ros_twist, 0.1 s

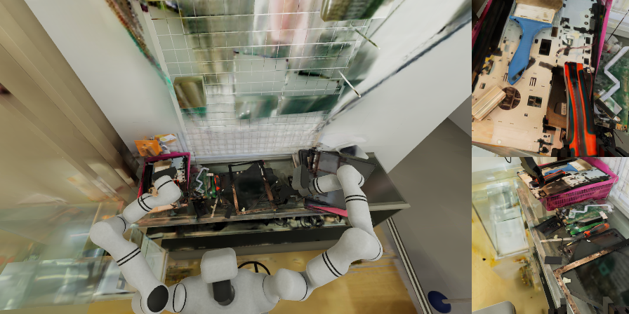R 338 -239 233, 22 65 -73, 95 -32 0, 48. L 403 203 160, 35 12 -93, 31 -95 -1, 37. Camera -52 -54 1022, 62 -3 -78, -8 -100 -3

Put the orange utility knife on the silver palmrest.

right_twist: {linear: {x: 0.000, y: 0.000, z: 0.000}, angular: {x: 0.00, y: 0.00, z: 0.00}}
right_gripper: {position: 0.048}
left_twist: {linear: {x: 0.053, y: 0.127, z: -0.007}, angular: {x: 0.00, y: 0.05, z: -0.29}}
left_gripper: {position: 0.000}
